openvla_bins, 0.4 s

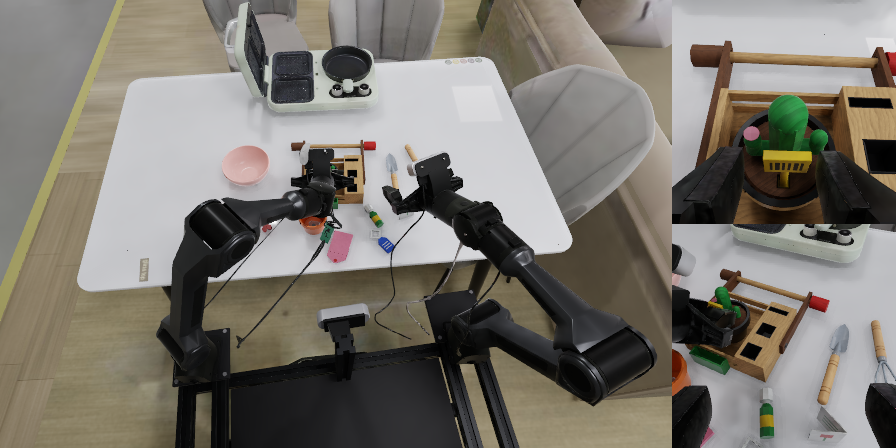R 154 -86 812, -37 -40 84, 90 -37 22, 83. L -32 -131 997, 1 -37 93, 100 0 -1, 38. Camera 885, -1 -50 -87

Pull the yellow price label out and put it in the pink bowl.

128 128 128 128 128 128 255 128 128 128 128 128 128 112
